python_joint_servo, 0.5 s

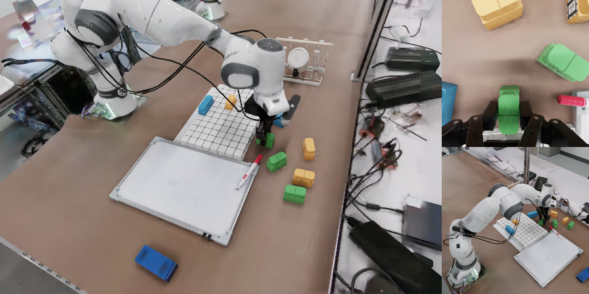R joints -23 47 29 -86 -27 127 19, 710 1 33, 0 0 -100, -6 -100 0, 30. Camera 879 -602 722, -34 56 -76, 91 41 -11
arm.servo_j([-0.403, 0.825, 0.510, -1.509, -0.467, 2.215, 0.327])
arm.gripper.move(0.030)

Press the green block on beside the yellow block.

arm.servo_j([-0.420, 0.708, 0.536, -1.528, -0.413, 2.125, 0.339])
arm.gripper.move(0.000)
